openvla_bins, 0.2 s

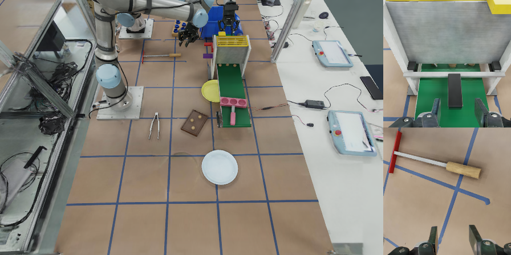R -52 -526 1262, -44 45 78, 85 -7 52, 42. L 234 -588 1284, 0 97 26, -100 0 1, 46. Camera 998, -1 -50 -87

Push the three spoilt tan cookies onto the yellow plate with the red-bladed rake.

124 123 142 145 109 98 122 128 128 128 128 128 128 134
